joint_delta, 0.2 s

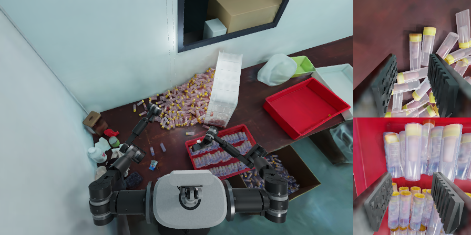R joints -53 79 40 -104 33 107 41, 414 -122 114, 15 10 -98, 31 -95 -4, 39. L joints -133 -98 126 -55 -11 84 -104, 723 244 96, 25 0 -97, 91 -34 23, 30. Camera -93 48 1462, 51 0 -86, -2 -100 -1

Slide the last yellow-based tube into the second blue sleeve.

R480563469499477510538501 L496504514513485489496501
